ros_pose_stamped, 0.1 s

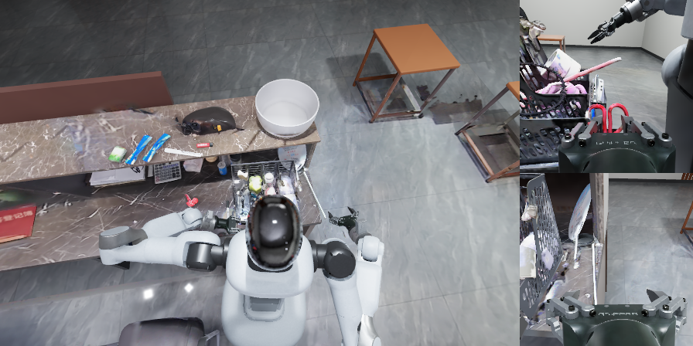R 306 -351 155, 79 20 -58, 25 -97 1, 102. L 209 87 107, 0 -94 -34, -100 -3 7, 29. Camera -173 28 1382, 48 2 -88, 4 -100 0
right_pose: {position: {x: 0.3061, y: -0.3512, z: 0.1545}, orientation: {x: -0.881, y: -0.116, z: -0.455, w: 0.053}}
right_gripper: {position: 0.1018}
left_pose: {position: {x: 0.2089, y: 0.0875, z: 0.1071}, orientation: {x: 0.600, y: -0.555, z: 0.392, w: 0.422}}
left_gripper: {position: 0.0290}

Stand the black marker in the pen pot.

left_pose: {position: {x: 0.2110, y: 0.0886, z: 0.1068}, orientation: {x: 0.600, y: -0.555, z: 0.393, w: 0.422}}
left_gripper: {position: 0.0302}
